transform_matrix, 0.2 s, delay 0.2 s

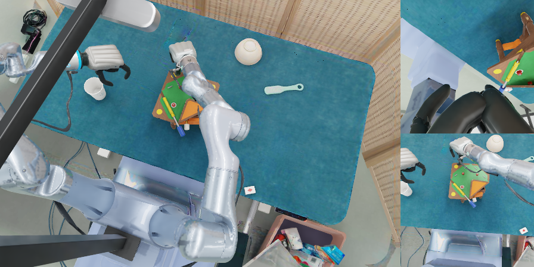R 518 87 190, -28 42 -86, 83 56 0, 41, tips -23 87 123, -42 119 147, -39 76 93, -50 75 74, -64 75 60. L 367 222 270, -33 -37 -87, 75 -66 0, 41, tips 13 91 126, 34 122 150, 30 72 85, 43 78 70, 57 75 56. Camera 7 -193 1224, 28 10 -95, 34 -94 0
right matrix: -0.488 0.826 -0.283 0.518 0.713 0.564 0.416 0.087 0.503 0.001 -0.864 0.190; gripper: 0.041; thumb: -0.023 0.087 0.123; index: -0.042 0.119 0.147; middle: -0.039 0.076 0.093; ring: -0.050 0.075 0.074; little: -0.064 0.075 0.060
left matrix: 0.576 0.747 -0.332 0.367 0.646 -0.665 -0.375 0.222 -0.500 0.002 -0.866 0.270; gripper: 0.041; thumb: 0.013 0.091 0.126; index: 0.034 0.122 0.150; middle: 0.030 0.072 0.085; ring: 0.043 0.078 0.070; little: 0.057 0.075 0.056

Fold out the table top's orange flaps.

right matrix: -0.527 0.796 -0.299 0.492 0.691 0.606 0.395 0.062 0.496 0.002 -0.869 0.232; gripper: 0.047; thumb: -0.023 0.087 0.122; index: -0.041 0.119 0.147
left matrix: 0.575 0.748 -0.331 0.367 0.647 -0.664 -0.376 0.222 -0.501 0.002 -0.866 0.270; gripper: 0.047; thumb: 0.012 0.091 0.125; ring: 0.043 0.079 0.070
